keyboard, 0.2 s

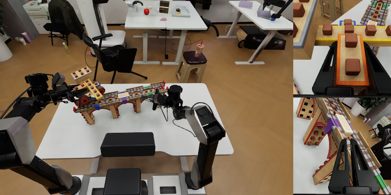R -12 577 462, -97 5 24, 17 -56 81, 5. L -321 503 466, 74 24 63, 65 -1 -76, 31. Camera 804, 1 78 63, 100 -1 0

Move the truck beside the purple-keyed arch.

R> x1 L> d27 f3 w6 e4 x31
